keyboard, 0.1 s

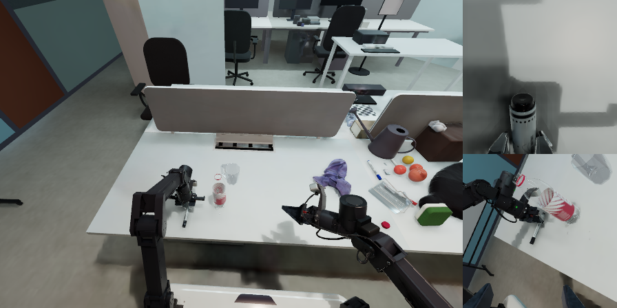R 190 574 305, -76 39 52, 60 73 33, 50. L -206 836 458, 0 100 2, 100 0 -5, 20. Camera 851, 0 72 70, 100 0 0

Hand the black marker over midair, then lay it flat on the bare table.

L> r1 z22
